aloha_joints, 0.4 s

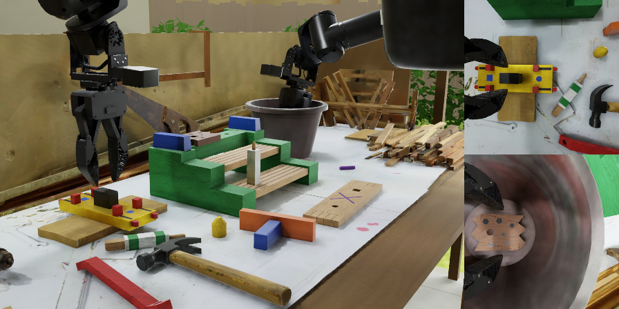R joints -48 -49 63 -75 -8 34 56, 492 -328 26, 9 24 -97, 93 -37 0, 81. L joints -90 39 -117 -53 -46 -61 -25, 488 336 85, -1 -1 -100, -1 100 -1, 40. Camera -233 945 351, 56 -79 -23, -81 -58 0
[-1.562, 0.686, -2.041, -0.922, -0.804, -1.060, -0.441, 0.44, -0.834, -0.851, 1.092, -1.304, -0.136, 0.591, 0.984, 0.88]

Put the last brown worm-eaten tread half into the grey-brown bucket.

[-1.562, 0.686, -2.041, -0.922, -0.804, -1.060, -0.441, 0.44, -0.835, -0.858, 1.092, -1.313, -0.137, 0.597, 0.986, 0.89]
